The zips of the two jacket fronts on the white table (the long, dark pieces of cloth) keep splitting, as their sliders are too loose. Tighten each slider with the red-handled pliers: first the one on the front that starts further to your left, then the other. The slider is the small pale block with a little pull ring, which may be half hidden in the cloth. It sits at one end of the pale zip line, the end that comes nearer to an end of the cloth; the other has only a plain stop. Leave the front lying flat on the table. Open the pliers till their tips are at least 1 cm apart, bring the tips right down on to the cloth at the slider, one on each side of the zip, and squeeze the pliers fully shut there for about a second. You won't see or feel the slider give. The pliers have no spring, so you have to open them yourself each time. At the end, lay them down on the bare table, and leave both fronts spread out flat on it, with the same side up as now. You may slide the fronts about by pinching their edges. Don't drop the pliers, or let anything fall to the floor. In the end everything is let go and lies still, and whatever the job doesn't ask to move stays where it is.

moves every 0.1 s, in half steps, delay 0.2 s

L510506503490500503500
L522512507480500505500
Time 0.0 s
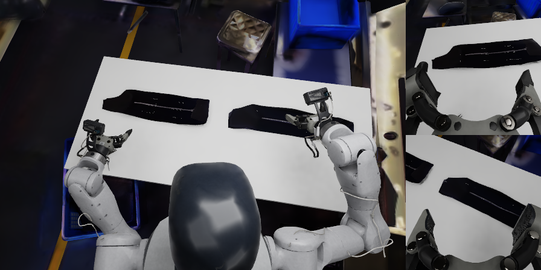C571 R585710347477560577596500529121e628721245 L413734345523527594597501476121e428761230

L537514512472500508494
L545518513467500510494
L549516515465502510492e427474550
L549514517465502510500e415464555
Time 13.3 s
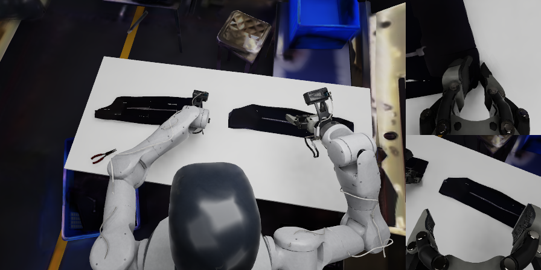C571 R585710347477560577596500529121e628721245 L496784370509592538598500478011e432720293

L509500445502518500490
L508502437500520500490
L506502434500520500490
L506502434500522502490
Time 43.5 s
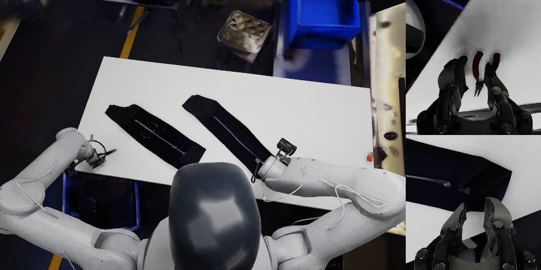C571 R571767306522594528580499440027e600644264 L380786319499600500443500582024e381669260

L500502500500500500492
L498502500500500500492
L498504500500500500494
L498506500
L498508498e489518489
L500500500
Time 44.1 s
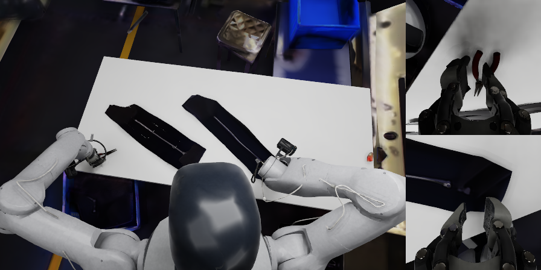C571 R571767306522594528580499440027e600644264 L381786320500600500444500583017e381670260

hold
L500498498
hold
hold
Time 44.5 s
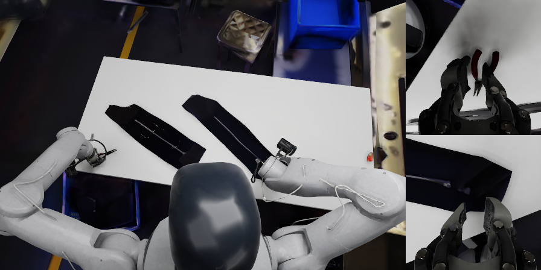C571 R571767306522594528580499440027e600644264 L381786320499600500443499582016e380671259

Le504494506
Le504494506
hold
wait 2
L498500498500504500500
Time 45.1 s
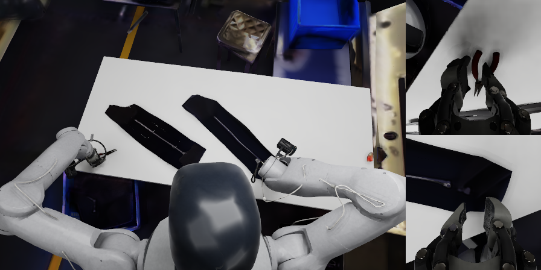C571 R571767306522594528580499440027e600644264 L381786320499600500443500582016e380670260

L494502496498506500500
L496502496498504500483
L496504498500500500483
L498502498500500500492e494510494
L498502498500500500492e494508494
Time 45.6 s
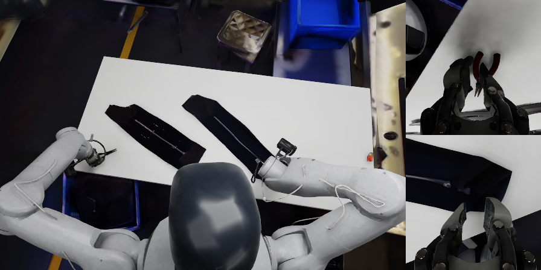C571 R571767306522594528580499440027e600644264 L380786320500600500446500584008e380670260

L500502498500500500492
hold
hold
hold
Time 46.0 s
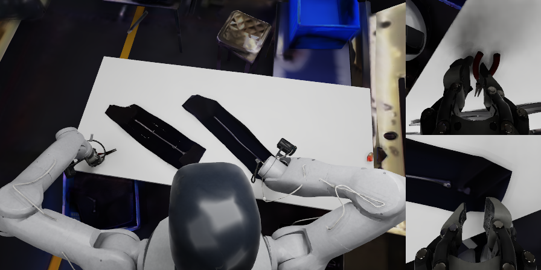C571 R571767306522594528580499440027e600644264 L380786320499600500446500584008e379671259

hold
R486498505502498504500 L500490498498504500492
R475494512506496506500 L500476498498506500492
R453488519511492509500 L500454504502512502492
R439486522513490511500 L502440506502518502492
R431484524513488513500 L509444510504524506492
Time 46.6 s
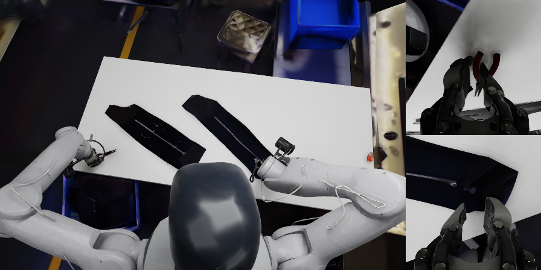C571 R567766309517593532582505442027e600644265 L380782319499600499450500586008e379670257

R431484522513488513500 L513454513507528512492e495488476
R433484524515490513500 L521466511507530514492
R433484522515490513500 L523474513507530514492
R433484522513488513500 L523476513507530514492
